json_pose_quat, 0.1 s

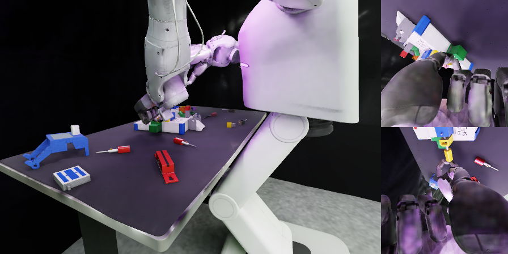R 392 108 224, 53 23 -81, -56 -62 -55, 53, tips -44 -63 202, -42 -126 201, -18 -75 99, 1 -78 90, 19 -87 80. L 433 192 72, 15 -51 -84, 97 25 2, 2, tips -37 90 190, -37 99 190, -17 75 101, 3 76 93, 21 82 84. Camera -30 775 243, 47 -85 -26, -88 -48 0
{"right": {"position": [0.392, 0.108, 0.224], "rotation": [0.223, -0.875, 0.376, -0.209], "gripper": 0.053, "thumb": [-0.044, -0.063, 0.202], "index": [-0.042, -0.126, 0.201], "middle": [-0.018, -0.075, 0.099], "ring": [0.001, -0.078, 0.090], "little": [0.019, -0.087, 0.080]}, "left": {"position": [0.433, 0.192, 0.072], "rotation": [0.225, 0.592, 0.756, -0.164], "gripper": 0.002, "thumb": [-0.037, 0.090, 0.190], "index": [-0.037, 0.099, 0.190], "middle": [-0.017, 0.075, 0.101], "ring": [0.003, 0.076, 0.093], "little": [0.021, 0.082, 0.084]}}

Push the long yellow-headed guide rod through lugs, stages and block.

{"right": {"gripper": 0.055, "thumb": [-0.044, -0.064, 0.202], "index": [-0.041, -0.125, 0.201]}, "left": {"rotation": [0.226, 0.591, 0.757, -0.164], "gripper": 0.004, "thumb": [-0.037, 0.091, 0.190]}}
